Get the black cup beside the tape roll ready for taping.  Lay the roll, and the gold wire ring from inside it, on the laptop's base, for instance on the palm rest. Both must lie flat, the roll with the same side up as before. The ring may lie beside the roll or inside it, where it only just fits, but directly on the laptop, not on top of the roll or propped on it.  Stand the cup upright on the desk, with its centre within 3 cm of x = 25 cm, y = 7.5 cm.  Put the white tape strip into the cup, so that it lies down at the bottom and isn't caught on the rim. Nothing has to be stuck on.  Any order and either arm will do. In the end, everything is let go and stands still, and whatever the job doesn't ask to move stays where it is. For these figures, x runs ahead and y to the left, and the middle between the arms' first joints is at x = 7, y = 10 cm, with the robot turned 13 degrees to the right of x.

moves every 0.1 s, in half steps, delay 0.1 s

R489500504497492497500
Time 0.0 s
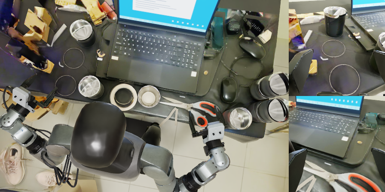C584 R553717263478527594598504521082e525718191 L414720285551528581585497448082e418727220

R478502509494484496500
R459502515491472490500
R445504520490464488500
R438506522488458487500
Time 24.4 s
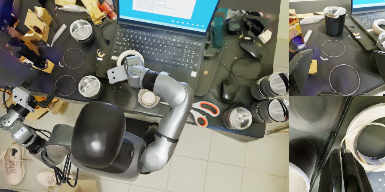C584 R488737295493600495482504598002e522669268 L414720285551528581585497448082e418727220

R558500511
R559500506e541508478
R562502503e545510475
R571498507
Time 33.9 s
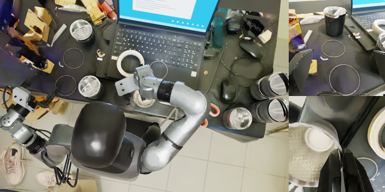C584 R493732285492599493472504596003e532667262 L414720285551528581585497448082e418728220

R432498511
R457498510
R468500510
R471504509
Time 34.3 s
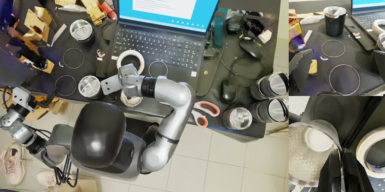C584 R483732286492599494473504596003e522668267 L414720285551528581585497448082e418728220

R466504507
R473504509
R482502508e487514506
R492506507
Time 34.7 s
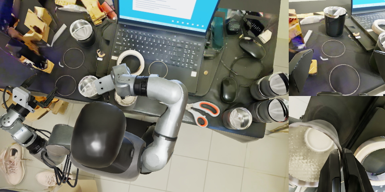C584 R477733286492599493473504596003e518669269 L414720285551528581585497448082e418728220

R496510508
R500512506
R498514507
R500512506
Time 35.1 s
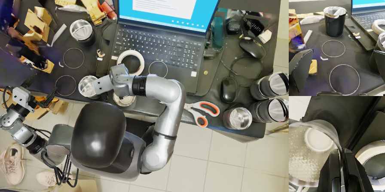C584 R476735286492599493474505596003e517671270 L414720285551528581585497448082e418728220

R502510506
R504510505
R504508505502500499522
R504506505502500499522
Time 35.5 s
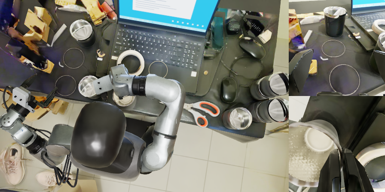C584 R476736286491599493474504596005e517672270 L414720285551528581585497448082e418728220

R504504505502500499516
R506504504
R506504504
R506504504
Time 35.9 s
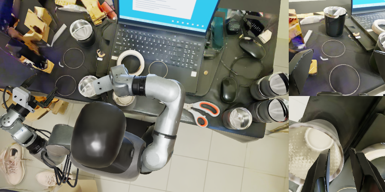C584 R476736287491599493473504596023e517673270 L414720285551528581585497448082e418728220

R506504504
R506504504
R506504504
R506504504
R506504504
R503504503
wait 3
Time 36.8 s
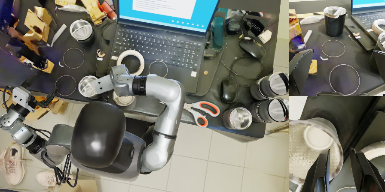C584 R476737287491599494474504596023e517672270 L414720285551528581585497448082e418728220

R500478500
R500454500
R518438492500492500500
R534436481498482501500
R555464470496470501500
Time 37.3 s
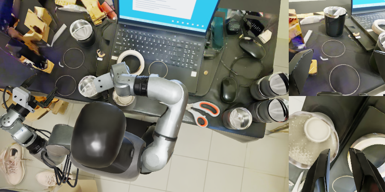C584 R478729288492600496473502596023e520668268 L414720285551528581585497448082e418728220

R566490464498460501500
R557506467497466499500
R557510467497464499500
R560512466497462499500
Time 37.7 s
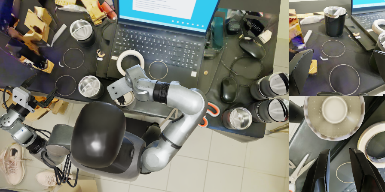C584 R488726283491599494456502590023e532664261 L414720285551528581585497448082e418728220

R558510471499468498500
R554516466499464496500
R560522464497460497500e550522453
R555522470497466499500e545522456
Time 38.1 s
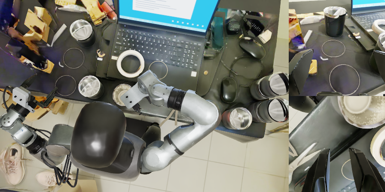C584 R498728278493599493441502581023e540665254 L414720285551528581585497448082e418728220

R549528470499464498509
R548532468502462499509
R548536466499468498505
R547542464497466499508
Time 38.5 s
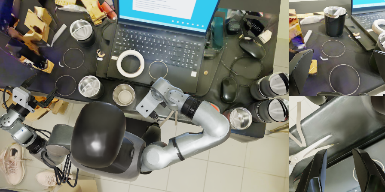C584 R508733273495600492427502569031e548669246 L414720285551528581585497448082e418728220

R547546462497464499508
R547546462497466499505
R542540468500470500507
R535536470498474501507
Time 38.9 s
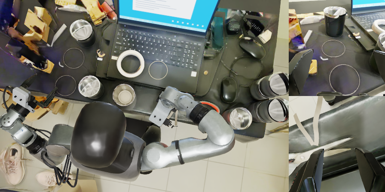C584 R516740266497600491416502554040e551671239 L414720285551528581585497448082e418728220

R531530473498478501500
R524526478497482499500
R519520481498488501500
R513518483496490501500
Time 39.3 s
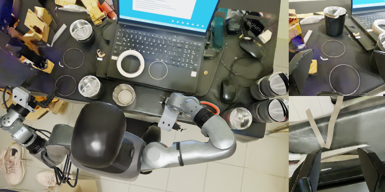C584 R521744263499600492410502543045e552672236 L414720285551528581585497448082e418728220

R512514484496492501500
R510514484496492501500
R508512485496494501500
R510512484496494501500
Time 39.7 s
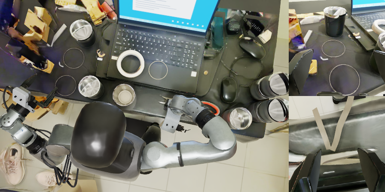C584 R523746262499600492408502539045e552673235 L414720285551528581585497448082e418728220

R510512484496494501500
R506510486
R501506489
R499504490
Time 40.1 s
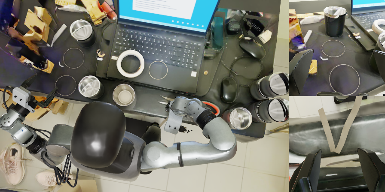C584 R525748260499600492406502535045e553673235 L414720285551528581585497448082e418728220

R497504490
R497504490
R497504490
R497504490
R497504490
R498502492
